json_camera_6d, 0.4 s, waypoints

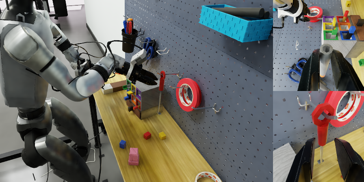R 67 -38 791, 92 38 9, -14 54 -83, 28. L -149 -79 955, 83 31 -47, -1 85 53, 15. Camera 605, 0 -84 -55
{"right": {"position": [0.067, -0.038, 0.791], "rotation": [0.367, -0.749, -0.551, -0.142, 0.541, -0.829], "gripper": 0.028}, "left": {"position": [-0.149, -0.079, 0.955], "rotation": [-0.561, 0.435, -0.704, -0.010, 0.847, 0.531], "gripper": 0.015}}

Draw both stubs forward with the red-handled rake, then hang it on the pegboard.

{"right": {"position": [0.070, -0.041, 0.786], "rotation": [0.337, -0.768, -0.545, -0.155, 0.526, -0.836], "gripper": 0.029}, "left": {"position": [-0.149, -0.079, 0.955], "rotation": [-0.561, 0.434, -0.705, -0.012, 0.848, 0.531], "gripper": 0.000}}
